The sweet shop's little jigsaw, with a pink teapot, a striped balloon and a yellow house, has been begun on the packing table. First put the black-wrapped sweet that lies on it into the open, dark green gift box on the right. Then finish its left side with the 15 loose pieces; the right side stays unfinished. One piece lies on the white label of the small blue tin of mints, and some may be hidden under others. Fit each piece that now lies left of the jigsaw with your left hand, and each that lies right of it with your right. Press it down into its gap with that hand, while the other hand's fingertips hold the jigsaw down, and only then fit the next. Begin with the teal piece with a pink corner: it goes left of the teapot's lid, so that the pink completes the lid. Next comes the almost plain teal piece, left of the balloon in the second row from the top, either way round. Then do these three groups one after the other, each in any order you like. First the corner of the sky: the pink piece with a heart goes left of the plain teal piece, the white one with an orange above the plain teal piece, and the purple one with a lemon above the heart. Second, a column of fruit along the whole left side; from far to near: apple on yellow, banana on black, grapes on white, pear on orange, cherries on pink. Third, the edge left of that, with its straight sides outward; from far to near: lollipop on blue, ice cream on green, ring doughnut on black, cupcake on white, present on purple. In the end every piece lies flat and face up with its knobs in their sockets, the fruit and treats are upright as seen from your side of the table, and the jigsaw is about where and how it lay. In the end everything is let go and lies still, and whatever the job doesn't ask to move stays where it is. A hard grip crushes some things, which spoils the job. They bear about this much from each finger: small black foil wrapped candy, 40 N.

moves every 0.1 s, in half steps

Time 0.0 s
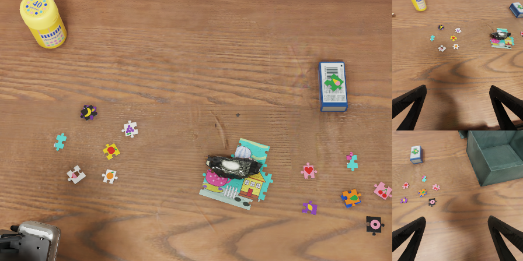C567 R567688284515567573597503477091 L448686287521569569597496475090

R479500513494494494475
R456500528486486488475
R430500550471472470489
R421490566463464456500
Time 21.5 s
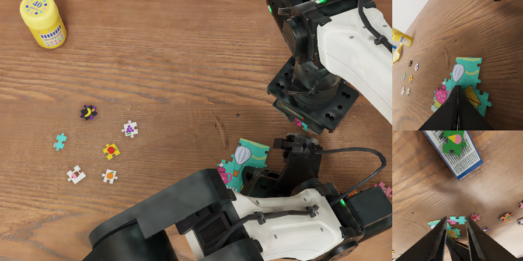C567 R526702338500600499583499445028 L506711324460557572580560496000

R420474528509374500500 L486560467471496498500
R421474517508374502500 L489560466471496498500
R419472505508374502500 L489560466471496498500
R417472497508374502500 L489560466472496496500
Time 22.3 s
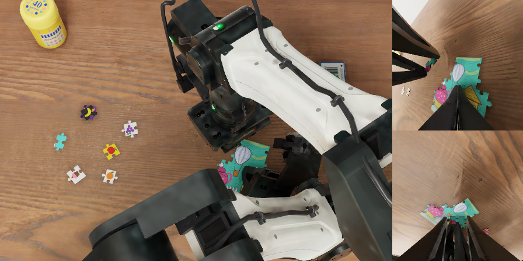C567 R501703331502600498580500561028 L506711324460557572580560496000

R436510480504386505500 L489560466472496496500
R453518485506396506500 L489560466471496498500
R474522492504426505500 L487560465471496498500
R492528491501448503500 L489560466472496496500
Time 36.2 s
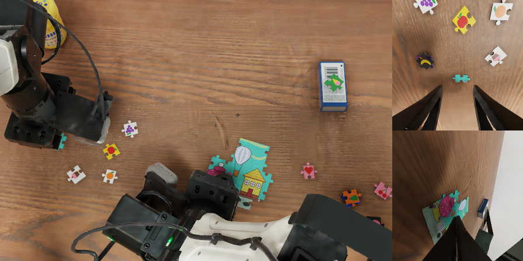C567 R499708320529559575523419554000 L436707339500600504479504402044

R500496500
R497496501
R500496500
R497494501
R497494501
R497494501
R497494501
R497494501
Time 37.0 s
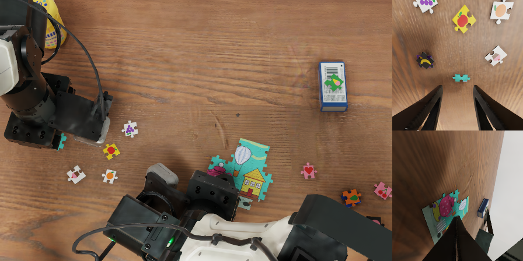C567 R499708320529559575524419554000 L436707339500600504479504402044

R497496501
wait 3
R501506498498500496500 L503514499496502500500
R503512495497500494500 L504528500490502501500
R503518495497500494500 L504536498488502500500
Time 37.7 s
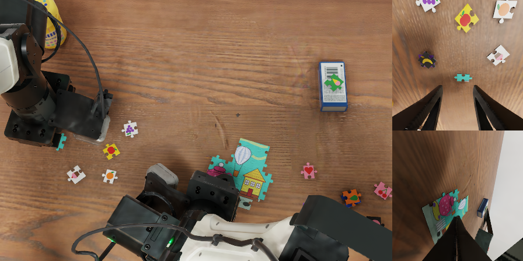C567 R499708320529559575523419554000 L436708340500600504479504402044

R502522497497500494500 L502544488484502500500
R505528496497502494500 L503540483486502501500
R507532495495502493500 L502534485487502499500
R507534495496502491500 L502528488488502500500
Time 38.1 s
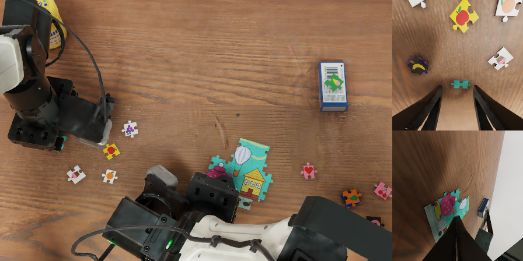C567 R500708320529559575523419554000 L436712339499600500479500402044

R509534496494500490500 L502524488491502500500
R506530497496500491500 L503520490491502500500
R505526498495500493500 L503520490493502501500
R508528498496500491500 L503518490493502501500
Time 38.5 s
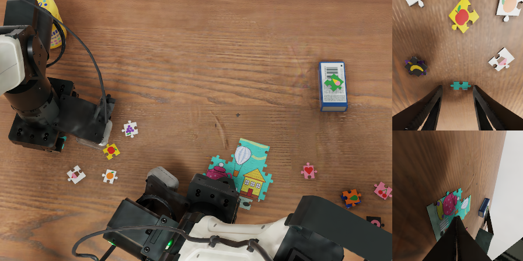C567 R500709319530559575522419555000 L436712338499600499479499402044

R506528497496500491500 L503518490493502501500
R508528498496500491500 L502514492494502499479
R504520500497500494500 L501508494496502500479
R501506503 L502508492496502500489
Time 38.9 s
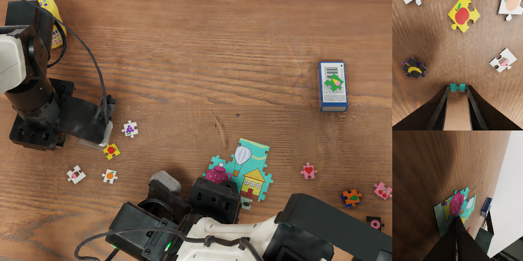C567 R501712319532559574520419556000 L436713338499600498478498402027

R499504502 L501508494497500501495
R497504501 L501508494498500499495
R497504501 L501508494496500500495
R497504501 L500508491496500500505
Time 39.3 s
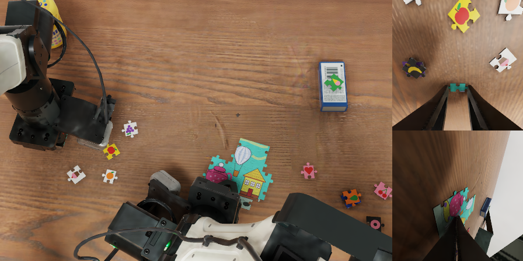C567 R501712319532559574519419555000 L436713338499600498478498402027

R498504499 L501506494
L501506494
L501506494
L501506494
L501508494
L501506494
L501506494
L501508494
L501506494
R501512494493500501500 L500496500500500500500
R502524488488500500500 L500486504504500500500
R503534483485498503500 L501476510509500500500
R504544477480498503500 L500468512512500500500
R507552472477498501500 L516452512510500499500
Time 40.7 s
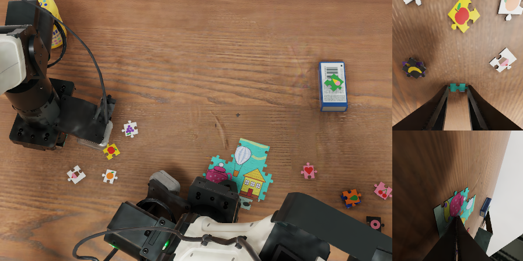C567 R501712319533559574519419556000 L436713338499600498478498402027

R507560467471496502500 L534436510509502500500
R507560467473496503500 L582438510512504500500
R507560467473498503500 L620444511514502499500
R510560466471498502500 L642456500513500498500
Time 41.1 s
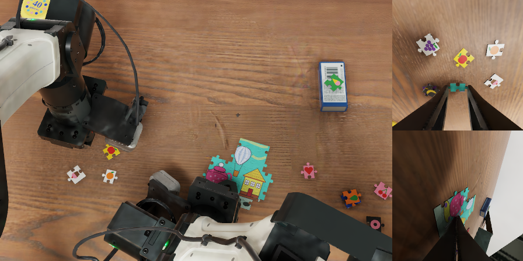C567 R501712319533559574519419556000 L450710337498600497470497405027

R509560468472498500500 L646462493511496497500
R507560467473496503500 L644464494509494496500
R506560469473498503500 L644470494507492495500
R510560466472498500500 L645480492505492496500
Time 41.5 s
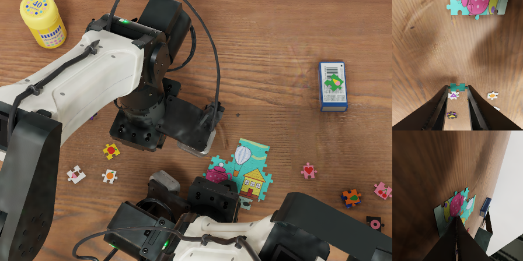C567 R501712319533559574519419556000 L476707335499600500464500407027

R509560468473498503500 L644488485502492497500
R506560469473498503500 L630492486502490497500
R509560468473498503500 L616492490502490497500
R507560467473496503500 L575504494502488497500
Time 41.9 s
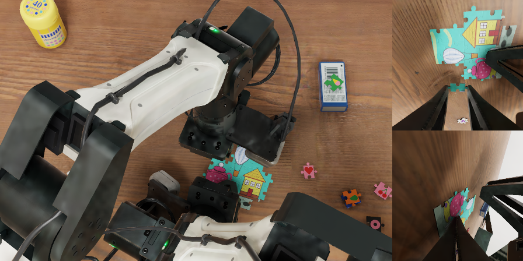C567 R501712319533559574519419556000 L497708332498600499462499407027

R509560468473496503500 L543514497503488495500
R510560466471498502500 L517512498502490497500
R510560466473498503500 L506506501499492497500
R507560467473498503500 L501506498498492499500
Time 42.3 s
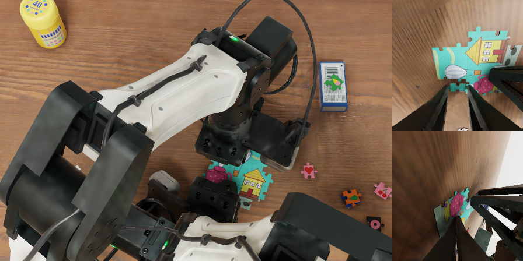C567 R501712319533559574519419556000 L500711331498600499464498407027

R510560466473496503500 L501506498498494499500
R509560468473496503500 L501502498498494499500
R510560466471498502500 L502500501499494497500
R510560466473498503500 L502496501501494498500
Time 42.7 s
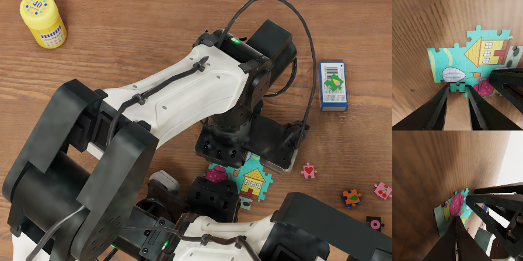C567 R501712319533559574519419556000 L500713330497600498464497407027

R507560467473498503500 L502496501501494498500
R510560466473496503500 L503496502501494498500
R510560466473496503500 L502494501501494498500
R510560466471496502500 L502496501501494498500
R510560466473498503500 L502496501
R510560466473498503500 L502496501
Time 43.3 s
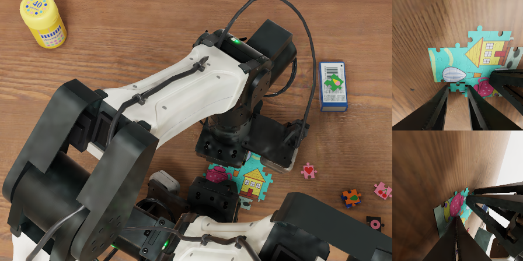C567 R501712319533559574518419556000 L500713330497600498466497406027

R508560465473498503500 L502496501
R510560466473496503500 L502496501
R508560465473496503500 L502496501
R510560466471498502500 L502496501
R510560466473498503500 L502496501
R507560467473498503500 L503496499
R509560468473498503500 L502496501
R510560466473496503500 L502496501
R510560466473496503500
R510560466471498502500 L503496499
R510560466473498503500 L503496499
R510560466473498503500
R510560466473496503500
R510560466473496503500
R510560466471498502500
R510560466473498503500
R509560468473498503500
R510560466473496503500
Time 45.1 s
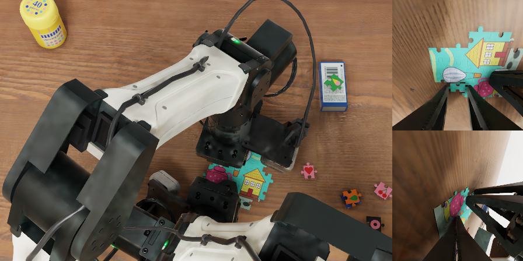C567 R501712319533559574519419556000 L500713330497600498467497406027

R510560466473496503500 L499498502501500498514
R510560466471498502500 L499498502501500498512
R510560466473498503500 L498498499500500500506
R510560466473498503500 L499498497
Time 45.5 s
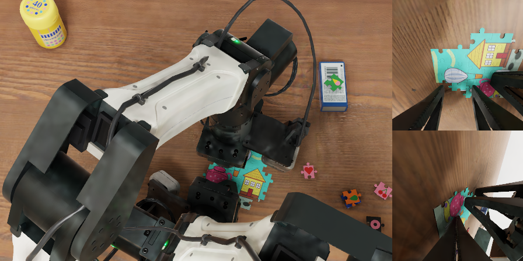C567 R501712319533559574519419556000 L500713331498600498467498406039

R510560466473496503500
R510560466473496503500
R510560466471498502500 L500490500501500498500
R510560466473498503500 L501482503504500498500
R507560467473498503500 L502480504
R510560466473496503500 L502482501504500498500
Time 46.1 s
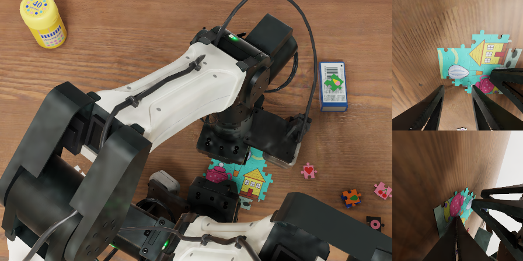C567 R501712319533559574519419556000 L501710332500600501467500406039

R510560466473498503500 L502490508506500497500
R510560466471498502500 L501492514511500497500
R510560466473498503500 L499498511510500499500
R507560467473496503500 L495502504
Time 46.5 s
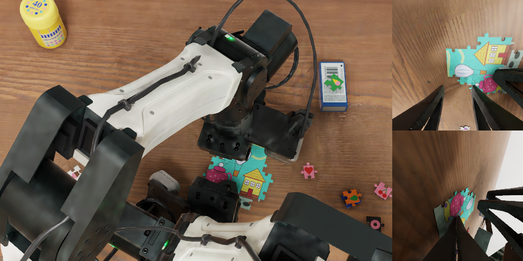C567 R501712319533559574519419556000 L502708333503600505467505406039

R510560466473496503500 L493506501
R510560466473498503500 L492506502
R510560466473498503500 L492506502
R510560466473498503500 L494504503
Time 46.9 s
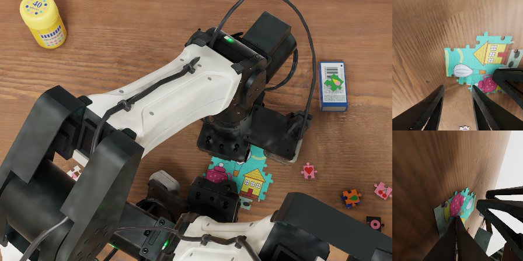C567 R501712319533559574519419556000 L502708333502600505467505406039

R510560466471496502500 L495502504
R508560465473496503500 L496502502
R510560466473498503500 L496502502
R510560466473498503500
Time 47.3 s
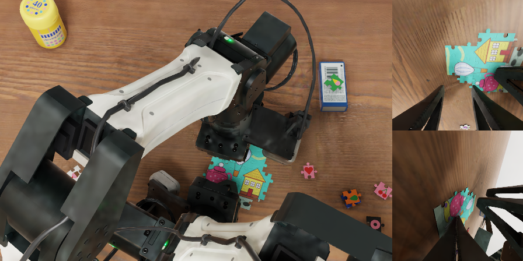C567 R501712319533559574519419556000 L501708333501600506467506406039

R510560466473498503500
R510560466473496503500
R510560466473496503500 L506506494498500496461
R510560466471498502500 L510508490496500491461
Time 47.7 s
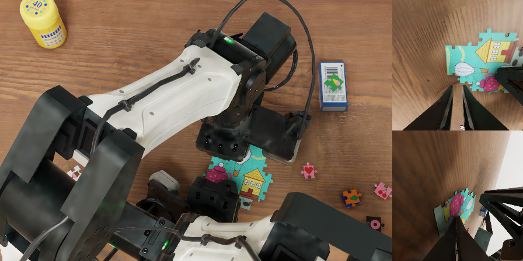C567 R501712319533559574519419556000 L501709333501600507467507406007

R510560466473498503500 L509510489495500493487
R507560467473498503500 L507510488494500494500
R510560466473496503500 L507508492493500496500
R510560466473496503500 L505512491493500496500
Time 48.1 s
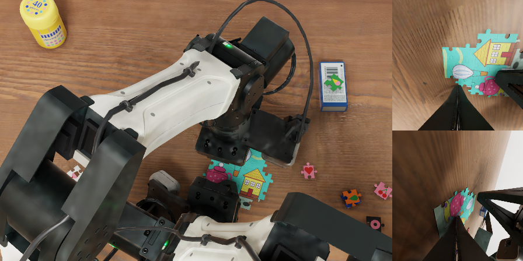C567 R501712319533559574519419556000 L501710333502600506467506406000

R510560466471498502500 L505516491492500498500
R510560466473498503500 L504522489491500500500
R510560466473498503500 L504524489491500500500
R510560466473496503500 L502526488491500500500
R510560466473496503500 L502528488488500500500
R510560466471496502500 L501530487488500500500
R510560466473498503500 L494542478486500504500
R510560466473498503500 L487556470482500508500
R510560466473498503500 L478574458477500512500
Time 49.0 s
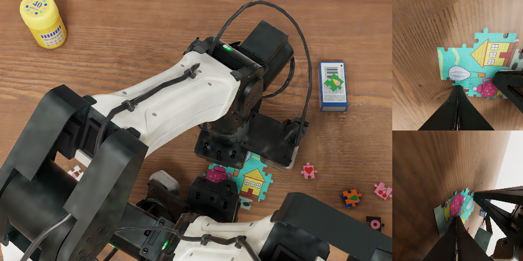C567 R501712319533559574519419556000 L500712332501600504467504406000

R510560466473496503500 L470586451473500515500
R510560466473496503500 L474574456476500514500
R510560466471498502500 L474574456476500514500
R510560466473498503500 L474572457476500514500
R508560465473498503500 L474572457476500514500
R508560465473496503500 L474572457476500514500
R510560466473498503500 L475572458477500512500
R510560466471498502500 L475572458477500512500
R510560466473496503500 L474572457476500514500
R507560467473498503500 L489522482491500504500
R510560466471498502500 L505470507506500494500
R510560466473498503500 L507466508508500493500
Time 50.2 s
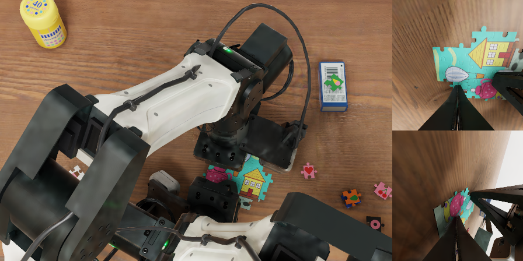C567 R501712319533559574519419556000 L500712331501600504467505406000

R507560467473496503500 L508462509508500493500
R510560466473496503500 L501460507506488494500
R510560466471498502500 L491462504500476496500
R510560466473498503500 L473468499496442495500
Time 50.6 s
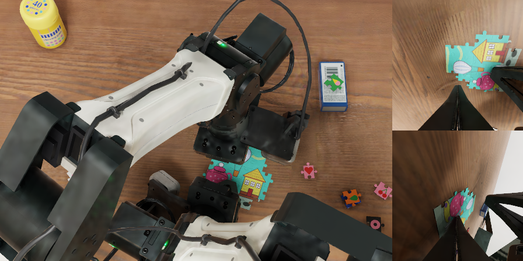C567 R501712319533559574519419556000 L501706332504600508472509404000

R510560466473498503500 L459474500493410492500
R510560466473496503500 L448486498492388491535
R510560466473498503500 L440496492490378490535
R510560466471498502500 L442500488490374490520
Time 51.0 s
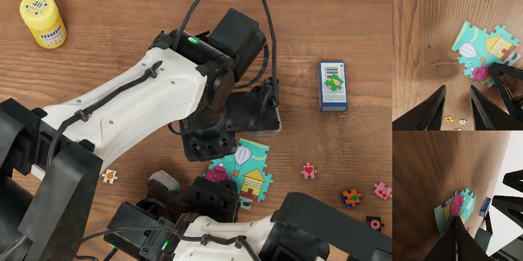C567 R501712319533559574519419556000 L492703331503600507522506403034

R510560466473498503500 L446498490490370490500
R507560467473496503500 L447498496493370489500
R510560466473496503500 L447498496493368487500
R510560466471496502500 L447498496493368487500
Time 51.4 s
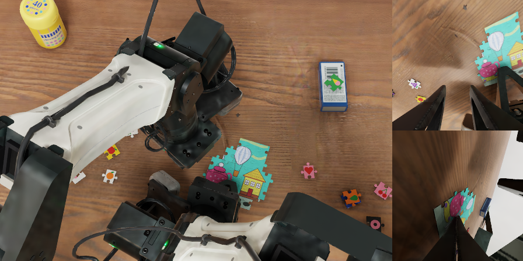C567 R501712319533559574519419556000 L483703329502600507576503435034

R510560466473498503500 L448498494493370489500
R510560466473498503500 L450500495493370487500
R510560466473498503500 L448500494495370488500
R510560466473498503500 L448500494493368487500
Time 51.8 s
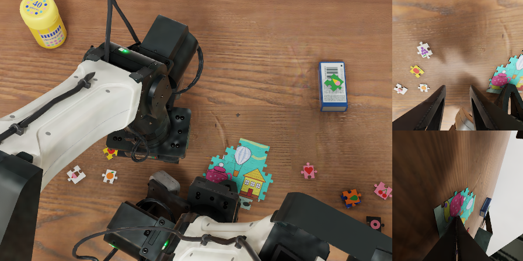C567 R501712319533559574519419556000 L474703328502600507600499492034

R510560466473496503500 L448500494493370487500
R510560466473498503500 L448500494495370488500
R510560466471498502500 L450502490493370487500
R510560466473498503500 L451502493495370488500
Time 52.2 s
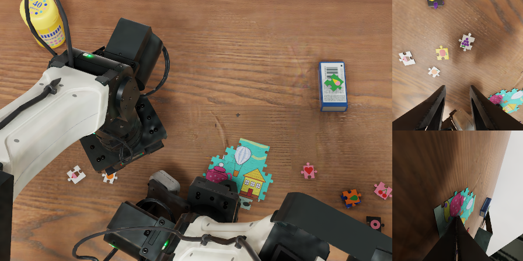C567 R501712319533559574519419556000 L466703326501600507585495553034

R507560467473496503500 L451502493495370488500
R508560465473496503500 L457508492494382490500
R510560466471498502500 L464514491494392490500
R510560466473498503500 L475524491495420493500
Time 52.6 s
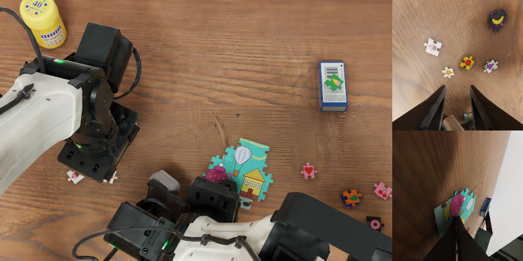C567 R501712319533559574519419556000 L459704326501600507543494590034

R509560468473498503500 L483530490497446494500
R510560466473496503500 L491522492496468495500
R510560466473496503500 L493512492495482497500
R510560466471498502500 L498506496497488498500
